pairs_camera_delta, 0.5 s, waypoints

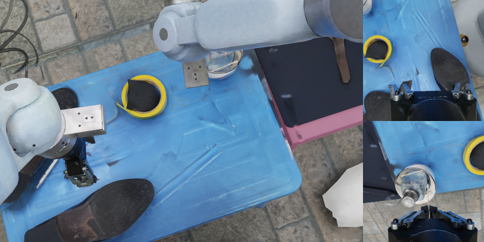R 37 -172 1160, 10 -12 99, -99 12 11, 3. L -162 74 1043, 17 27 95, 12 95 -29, 70. Camera 1196, 0 -29 -96

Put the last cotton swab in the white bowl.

R: position x=+7 y=+14 z=+25 rotation rx=-0.1 ry=+0.1 rz=-0.2 grip=-3 | L: position x=+1 y=+0 z=+0 rotation rx=+0.0 ry=+0.0 rz=-0.1
